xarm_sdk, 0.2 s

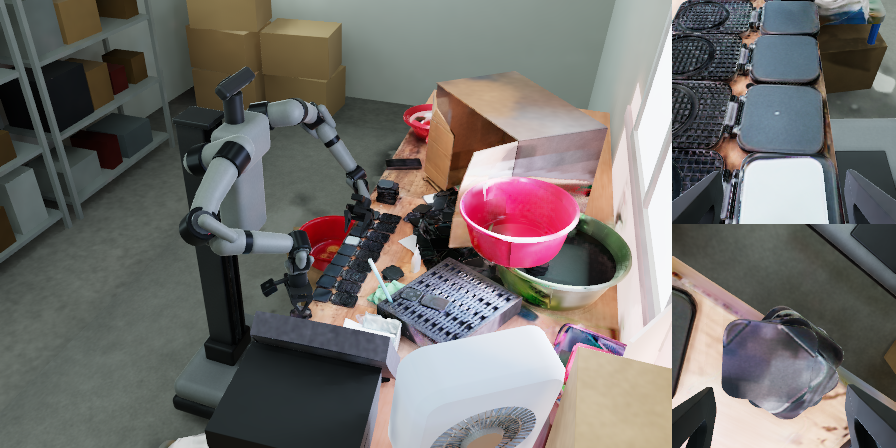R 270 -223 52, 0 1 -100, -60 80 1, 60. L 302 216 41, -1 -90 -44, -100 1 1, 57. Camera 829 -1456 1272, -28 78 -56, 94 34 0
right.set_servo_cartesian([270.2, -223.2, 52.1, 179.6, 0.1, -143.0])
right.set_gripper_position(565)
left.set_servo_cartesian([301.7, 216.1, 41.4, 179.3, -63.6, -89.8])
left.set_gripper_position(535)

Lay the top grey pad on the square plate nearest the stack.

right.set_servo_cartesian([270.8, -228.9, 48.5, 180.0, -0.2, -146.7])
right.set_gripper_position(573)
left.set_servo_cartesian([307.9, 222.3, 55.9, 179.6, -63.5, -89.8])
left.set_gripper_position(545)
